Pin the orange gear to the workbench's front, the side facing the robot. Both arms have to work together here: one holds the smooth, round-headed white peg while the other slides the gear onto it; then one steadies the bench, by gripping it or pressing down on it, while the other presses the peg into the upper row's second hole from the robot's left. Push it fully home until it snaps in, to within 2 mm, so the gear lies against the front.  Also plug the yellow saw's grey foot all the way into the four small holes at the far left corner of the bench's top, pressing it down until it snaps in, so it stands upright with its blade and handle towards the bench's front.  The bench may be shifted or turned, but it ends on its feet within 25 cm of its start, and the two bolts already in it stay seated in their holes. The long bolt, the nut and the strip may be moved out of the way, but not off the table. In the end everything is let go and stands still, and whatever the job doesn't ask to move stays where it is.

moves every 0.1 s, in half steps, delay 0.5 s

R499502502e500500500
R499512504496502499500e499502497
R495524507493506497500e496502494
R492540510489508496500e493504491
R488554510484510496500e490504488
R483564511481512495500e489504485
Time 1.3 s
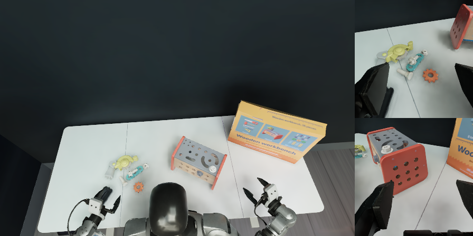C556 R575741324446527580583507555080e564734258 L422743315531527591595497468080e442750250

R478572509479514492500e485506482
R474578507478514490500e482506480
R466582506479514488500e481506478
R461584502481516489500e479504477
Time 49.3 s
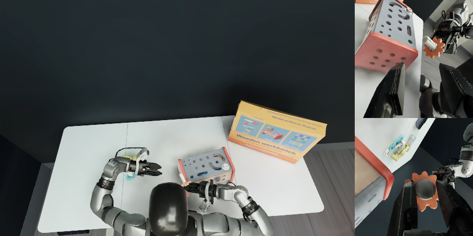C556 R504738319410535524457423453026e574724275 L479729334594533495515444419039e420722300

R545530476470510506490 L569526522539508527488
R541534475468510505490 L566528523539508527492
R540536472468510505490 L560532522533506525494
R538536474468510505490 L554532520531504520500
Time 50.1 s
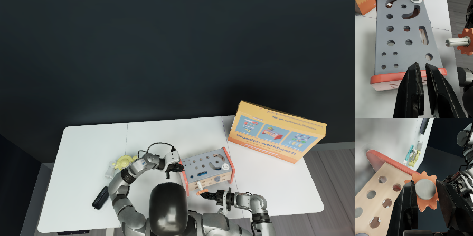C556 R522747311410537522460409488026e573722263 L505739339580560503512490401005e435723315

R517518489484506503490 L509522510
R508512495489504502490e507480505 L507518509
R504508500491502501490e509478510 L504516508
R502506505495502502490 L502516507
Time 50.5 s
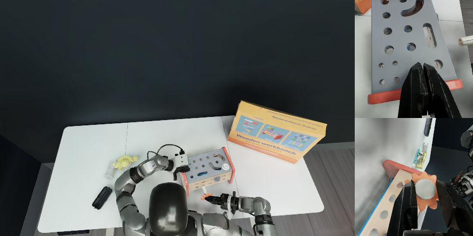C556 R526751309410538521461408500026e573720262 L510744340576565507511498401002e440724317

R500504504494502504490 L498520506
R500502504 L494524504
R501502503 L492528504498496506500
R500502504 L490532503497496507500
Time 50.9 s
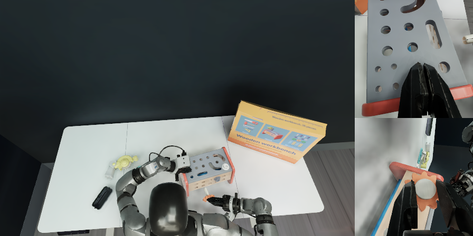C556 R528754308410539521461408506026e573719263 L512747340576564507510499401002e440726317

R500500504 L490534503496496509500
Re503488503 L489532502496496509500
L487532501494496511500
L485530501494494511500
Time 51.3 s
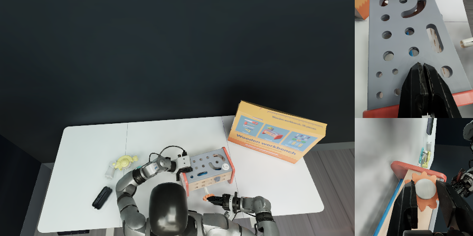C556 R528755309410539521462408507026e574718265 L513747341579561508509502400002e440727316

R498498495497504503490 L485532501494494511500
R500498496 L485530499494494511500
L485532501493494512500
L485532501493494512500
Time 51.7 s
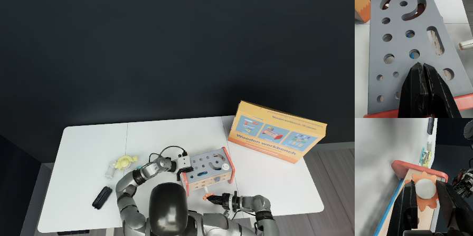C556 R528755310410539521461408507026e574718266 L514747341580560509509503400002e440727316

L485532501493496512500
L485530499493496512500
L485530499493496512500
L485532501495494513500
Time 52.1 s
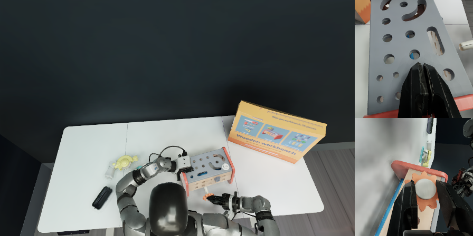C556 R528755310410539521462408509026e574717265 L514747341580559509509503400002e440727316

L485530501495494513500
R498502506 L485530501495496513500
R498502512 L485532501493494512500
R497504514 L485532501493496512500
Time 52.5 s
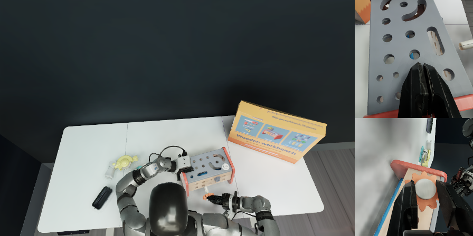C556 R528755310410539522462408509026e574717266 L514747341580559509509503400002e440727316

R497504514497498501490 L485530499493496512500
R495504513 L485530499493496512500
R495504513 L485530501495494513500
R495506513 L485530499495496513500
R494506515 L485532501495494513500
R494506515 L485532501495494513500
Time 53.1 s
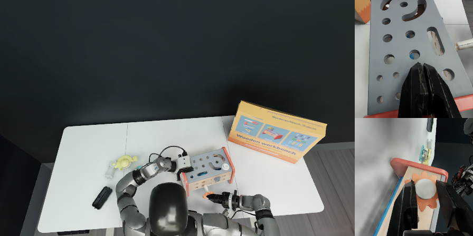C556 R528755312410539522462408509026e575717267 L514747341580559509509503400002e440727316

R496504511 L485532501495494513500
R496504511 L485532501493494512500
R497502514 L485532501493496512500
R496502516 L485532501493496512500
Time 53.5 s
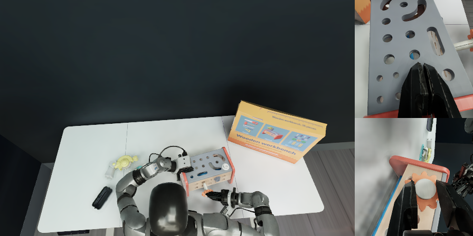C556 R527756315410539521462408509026e575718270 L514747341580559509509503400002e440727316

R496504516 L484532498493496512500
R496506516 L483532500495494513500
R496504516 L484530498495494513500
R496504516 L483532500493494512500
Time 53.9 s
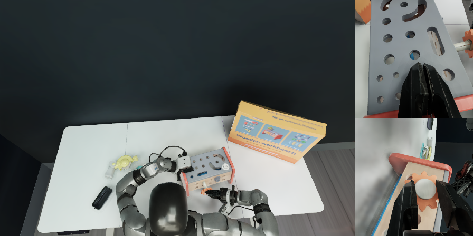C556 R527756317410539521463408510026e575719272 L514747341580559509509503400002e440727316

R494504517 L483532500493496512500
R494504517 L483532500493496512500
R494504517 L485530501493494512500
R496504518 L485530501493494512500
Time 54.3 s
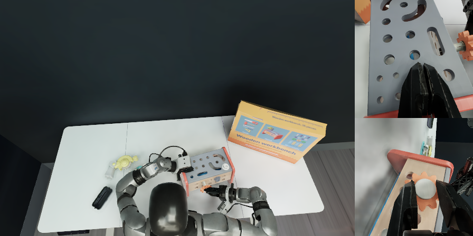C556 R526757320410539520462408510026e575720275 L514747341580559509509503400002e440727316

R496504518 L483532500493494512500
R496504518 L484530498493496512500
R496504518 L483530500493496512500
R496504518 L483532500493496512500
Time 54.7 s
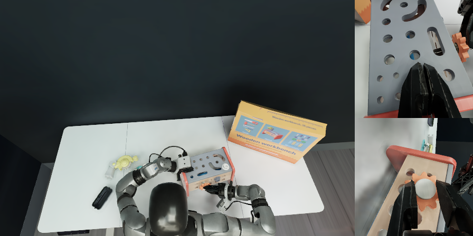C556 R525757322410539520462408510026e575721278 L514747341580559509509503400002e440727316

R495504519 L485530501493494512500
R494506521 L485530501493494512500
R500500500500500500490 L485532499493496512500
R500500500 L486530497493498512500
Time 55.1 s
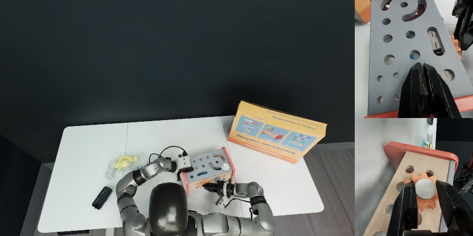C556 R524758325410538519463408510026e574722281 L514747341580559509509503400002e440727316

L487530495491498512500
L484530496493496512500
L485530494493496512500
L484530496493496512500
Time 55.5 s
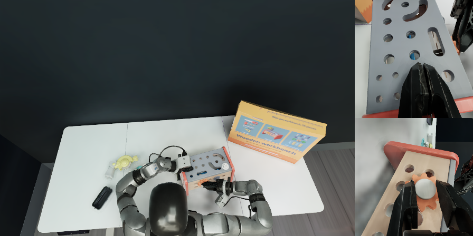C556 R524758326409538519464407511026e574723282 L513747342580559511511504401002e440727316

L484532496491496512500
L484532496491496512500
L484532496491496512500
L484532496491496512500
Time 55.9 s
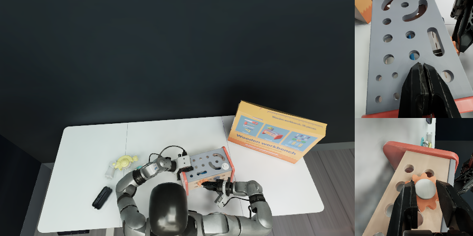C556 R524758326409538519464407511026e574723282 L514747342580559511510504401002e440727316

R500500500500500500514 L484530496491496512500
R500500500500500500514 L484530496491496512500
R500500500499500502511 L485532494491496512500
L485532494491498512500
L484532496491496512500
L484532496491496512500
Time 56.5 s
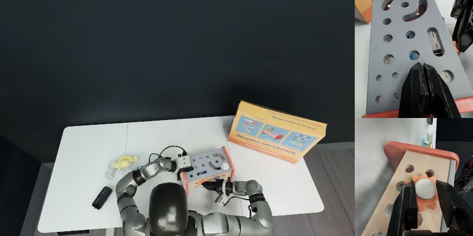C556 R524758326410539519463408510028e574723282 L514747342580559511510504401002e440727316

L485530494491496512500
R505496487 L489522496491496512500
R513492477 L493514497491496512500
R518488470 L494508498491496512500
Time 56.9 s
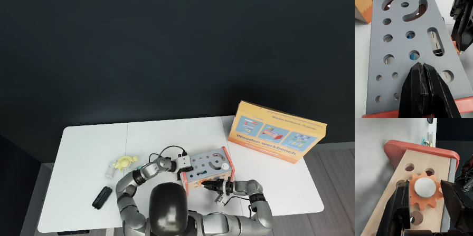C556 R524758326410538519463408511039e574723282 L514747342580559511510504401002e440727316

R517486472 L498500499492498510500
R502468488499502497494 L478486507495498509514
R487452506494508498494 L460472515498500506514
R476434519491512501490 L449458522499500502523
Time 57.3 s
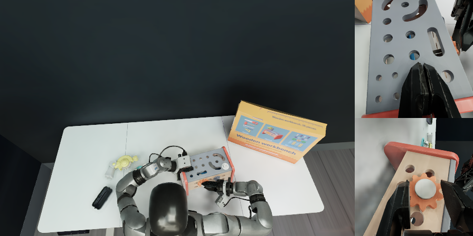C556 R524758325409538519464408512039e574722281 L514747342579560511511504401002e440727316

R473432520490514503492 L452446525503500499517
R473432520490516503489 L452442525503500497524
R473432522490516505493 L452442525503502497516
R480450520496510505500 L472458517505502498508
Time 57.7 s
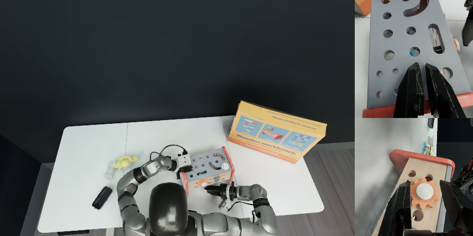C556 R527755321411541519461409513035e575718277 L511747343576565509512500401011e441725317

R487468517500506504500 L489474511
R495488507 L500488506
R499494504 L501488509
L501488509506498500500
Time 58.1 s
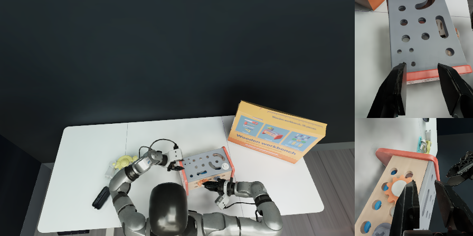C556 R523744323413544523461411524020e576706278 L500739346575565508512498401044e435719316

L501488509
L500492506
L500494504
L501496503
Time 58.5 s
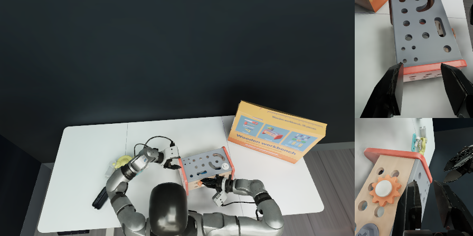C556 R521741325413543525463410525020e576703278 L499737347576565507511498401045e433717315

hold
hold
hold
hold
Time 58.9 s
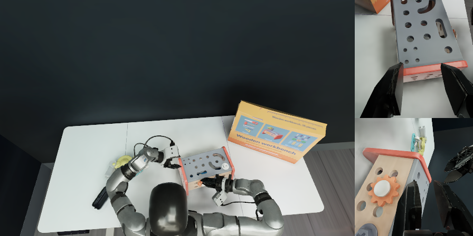C556 R521741325413542525464410525020e576703278 L499736347576565509512499401045e433716315

R502500507500502500500e499502502
R501496530502512501500e500506504
R504490559502524501500e501510509
R509484585497538501500e501516513
R517484598489548502500e499518519
R520488599476552506500e500520523
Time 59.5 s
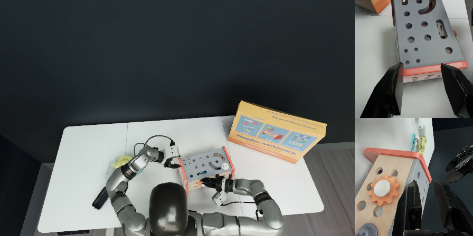C556 R521740325413542526464410525020e576703279 L499736347576565509512500401045e433716315

R520496589462550509500e498518529
R515508568449544511500e496516533
R508518541438536513500e494512532
R496522516433526513500e494510532
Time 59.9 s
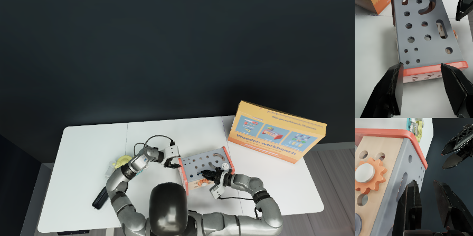C556 R522738336418543539467410529020e576704281 L499736347576565509512500401045e433716315

R488520498438516513500e493506529
R483516487447508510500e493504523
R486510486466502506500e496502518
R492506493482500502500e497500507
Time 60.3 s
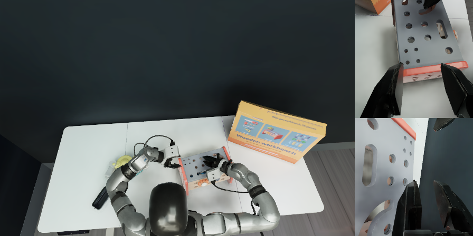C556 R524736351428549550482418554020e575707286 L499736347576565509512500401045e433716315

R494500498
R496496500
R497494501
R497494503
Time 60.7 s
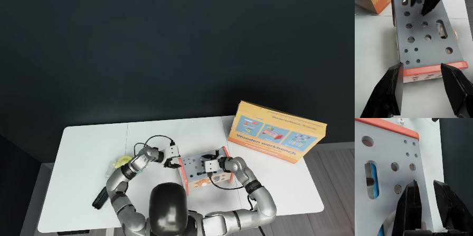C556 R523739351429559538494441581020e574708290 L499736347576565509512500401045e433716315

R499494504
R499496502
hold
L490504509498496499500e497502497
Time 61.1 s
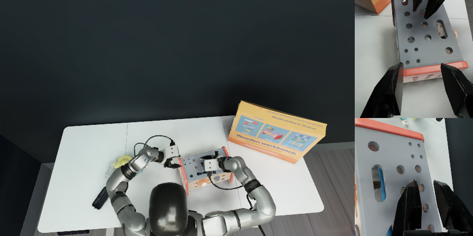C556 R522740350429561534494446584020e574708291 L499736347576565509512500401045e433716315

L467514532494482498500e488506491
L426530562490464498500e477514481
L377554582483444500500e466520470
L331574591479430505500e461522462
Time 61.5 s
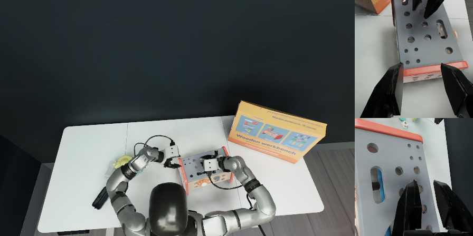C556 R522739350428561535494445584020e574708292 L499736347576565509512500401045e433716315

L291588578478420509500e457520454
L256598552475416514500e457516450
L236600514473416520500e456510445
L239592477474422524500e464504448
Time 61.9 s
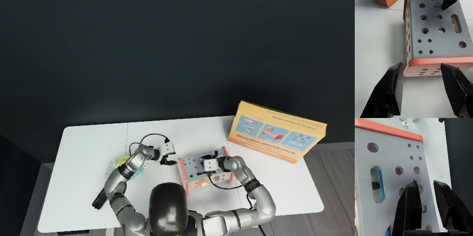C556 R522739350429561535494445583020e574708292 L491739354574565517526496403045e431717313

L255580442474428524500e468500449
L287562424476438525500e473498453
L332542424482452521500e479496464
L391526442486470514500e488496476
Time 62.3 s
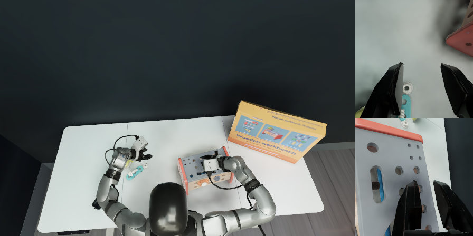C556 R522739350429561535494445583020e574708292 L454755367555573539569487428045e423720305

L446514467493486508500e494498487
L477508483494496504500
L486506486496500505500
L488508487494500504500
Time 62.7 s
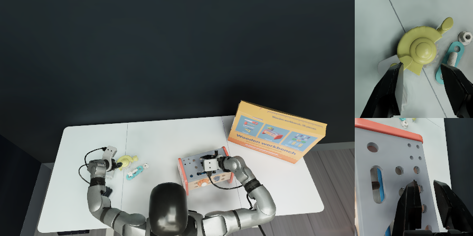C556 R522739350429561535494445583020e574708292 L413767358526585545593490465045e418720297

L492506488
L492508488
L495504492
L496502494
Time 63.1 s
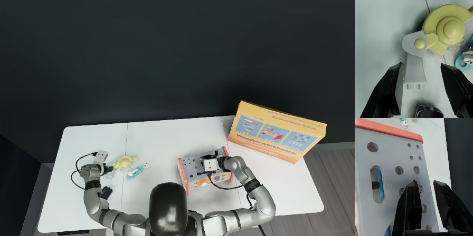C556 R522739350429561535494445583020e574708292 L404769354518588545596493475045e417720295

L497502497
L499502497
hold
hold
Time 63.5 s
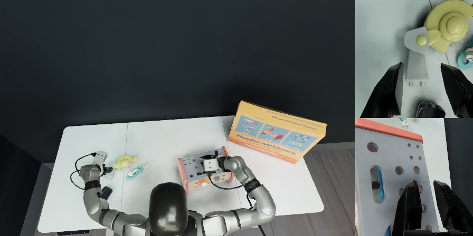C556 R522739350429561535494445583020e574708292 L403769353518588543596493474045e417720295

hold
L499526508502498501500
L501552520
L502562522
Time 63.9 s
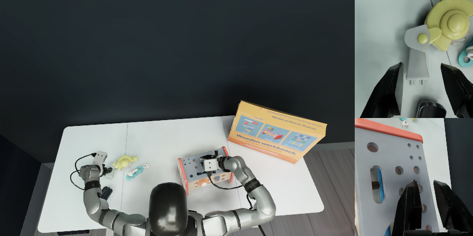C556 R522739350429561535494445583020e574708292 L403770353517589543596494474045e417720295

L497550518
L496536518
L499532515
L498520510
L500508504
L500498504
